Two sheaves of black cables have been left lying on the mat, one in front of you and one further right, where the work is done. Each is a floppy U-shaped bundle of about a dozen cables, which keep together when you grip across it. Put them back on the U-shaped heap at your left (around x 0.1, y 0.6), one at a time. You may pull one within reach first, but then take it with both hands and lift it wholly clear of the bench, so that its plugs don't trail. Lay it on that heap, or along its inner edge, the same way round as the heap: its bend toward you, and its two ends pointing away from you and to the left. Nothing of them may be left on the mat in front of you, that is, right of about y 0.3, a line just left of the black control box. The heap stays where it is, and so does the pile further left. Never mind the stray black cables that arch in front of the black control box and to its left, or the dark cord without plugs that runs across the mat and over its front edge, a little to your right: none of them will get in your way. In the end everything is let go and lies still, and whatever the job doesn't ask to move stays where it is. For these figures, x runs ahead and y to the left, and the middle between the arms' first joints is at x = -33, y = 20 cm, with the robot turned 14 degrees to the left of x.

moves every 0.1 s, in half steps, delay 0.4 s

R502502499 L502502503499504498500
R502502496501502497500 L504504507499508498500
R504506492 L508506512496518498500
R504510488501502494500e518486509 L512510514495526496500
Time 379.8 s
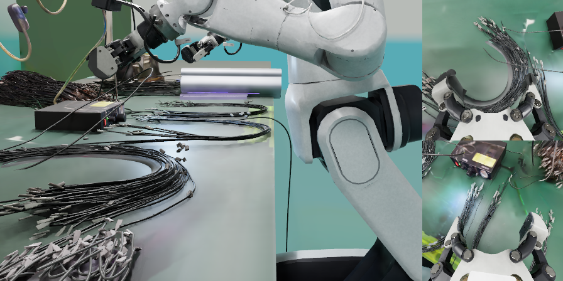C512 R479533697425561473467501594121e592514674 L446526524419557514519503598120e563510482

R507514486500504493500e522484512 L516514516494530494500
R510514483502502492500 L518514519492534496500
R509514482502504492495 L517514522492536496495
R508514483502504492495 L516514520491536494495
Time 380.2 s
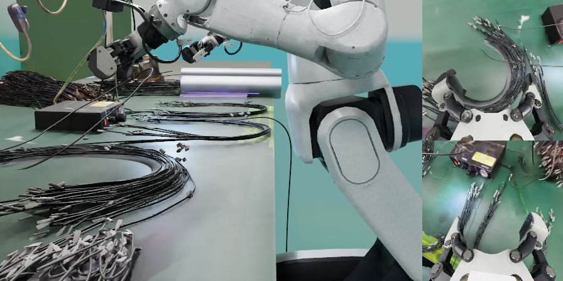C512 R479533696426562474467501595121e592514674 L447526526421558519526503597120e563509481

R508514480500504493495 L514514522491538494495
R509514482499504491500 L516514523492538496500
R509514482501504490500e511494502 L516514520492536496500
R508512483502504492500 L517514522491536494500
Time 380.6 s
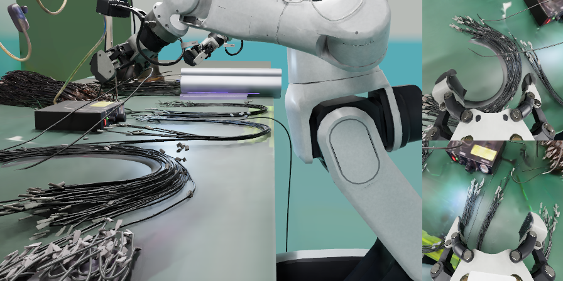C512 R481536693429566477471502596118e595512675 L451529531432563537552506585118e561504475

R508512483502504492500 L516512523491538494495
R509514482502504492500 L514512524494538494495
R509514482502504492494 L514512522492536496495
R508514480500504493494e511490509 L514514522492536496500
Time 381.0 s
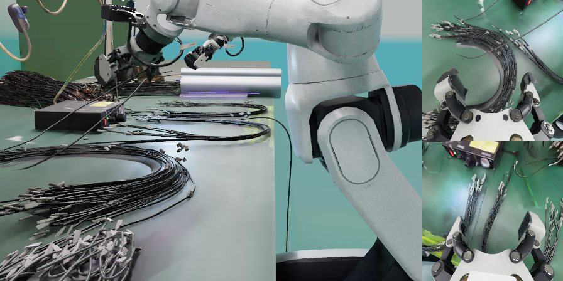C512 R482539690432570480475503597115e596512674 L454532536447568550574508567115e556500471

R507512481500504493494e512486514 L516512523492538496500
R510514483502502492500 L516512523491538494500
R509514482502504492500 L515512526494538494500
R509514482501504490500 L513512527494536494500e446476502
